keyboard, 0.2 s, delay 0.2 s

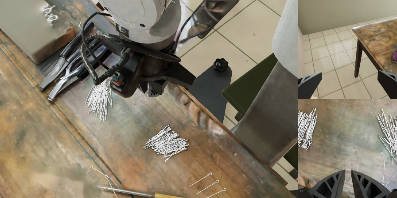R 4 507 284, 0 100 -1, -86 0 51, 10. L 332 248 -223, -76 58 -28, -34 1 94, 90. Camera 538, 0 89 45, 100 0 0

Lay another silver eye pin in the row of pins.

R> a1 x1
